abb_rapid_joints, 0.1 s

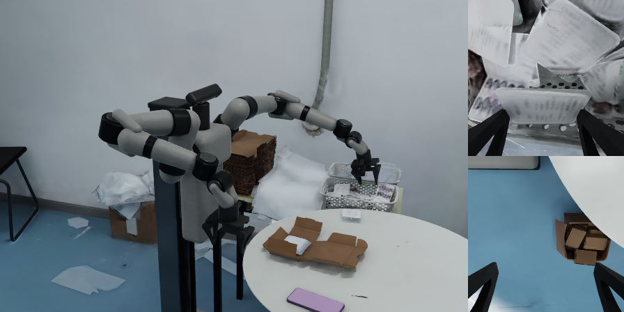R joints -75 106 -74 -133 4 16 -74, 318 -328 125, -4 3 -100, 100 1 -4, 89. L joints -52 77 -51 -84 -9 -2 -60, 508 496 51, 23 10 -97, -97 -3 -23, 61. Torso joints 520. Base. Camera 951 -1454 865, -45 82 -34, 88 48 0
T_ROB_R: MoveAbsJ [-75.5,105.9,-73.6,-133.2,4.4,15.8,-74.2], vmax, fine, tool0;
T_ROB_R: g_MoveTo 88.9;
T_ROB_L: MoveAbsJ [-51.8,77.3,-50.8,-83.5,-9.0,-1.6,-59.6], vmax, fine, tool0;
T_ROB_L: g_MoveTo 61.0;
Set_torso [520.0];
Set_base [0.0,0.0,0.0];

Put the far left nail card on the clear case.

T_ROB_L: MoveAbsJ [-56.1,78.2,-53.3,-89.8,-8.8,7.5,-64.2], vmax, fine, tool0;
T_ROB_L: g_MoveTo 54.6;
Set_base [0.0,0.0,0.1];
